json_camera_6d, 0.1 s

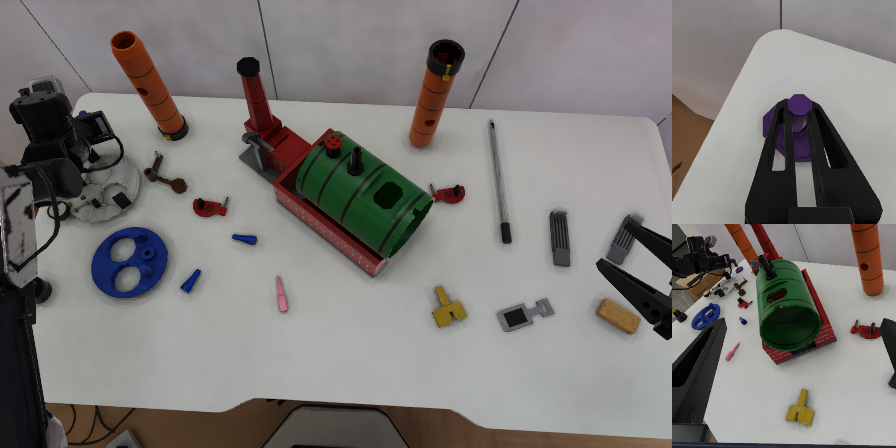R 317 29 476, -67 -64 37, 70 -38 61, 97. L -475 -200 821, -28 -56 78, 94 -30 12, 12. Camera 729, 0 -39 -92
{"right": {"position": [0.317, 0.029, 0.476], "rotation": [0.246, -0.669, -0.701, 0.696, -0.382, 0.608], "gripper": 0.097}, "left": {"position": [-0.475, -0.200, 0.821], "rotation": [-0.170, -0.773, -0.612, 0.945, -0.304, 0.121], "gripper": 0.012}}

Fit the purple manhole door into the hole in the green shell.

{"right": {"position": [0.317, 0.029, 0.476], "rotation": [0.246, -0.670, -0.700, 0.696, -0.381, 0.609], "gripper": 0.097}, "left": {"position": [-0.474, -0.202, 0.818], "rotation": [-0.168, -0.772, -0.614, 0.946, -0.302, 0.121], "gripper": 0.000}}
